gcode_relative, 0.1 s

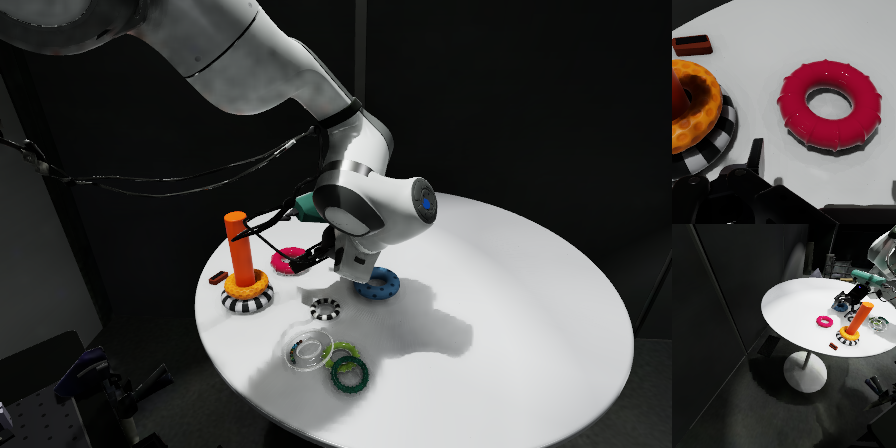R 607 52 59, -5 77 -63, 100 8 2, 88. Camera 192 -493 508, 60 65 -47, 73 -68 -1

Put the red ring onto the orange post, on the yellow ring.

G91 G1 X-0.4 Y2.0 Z-2.2
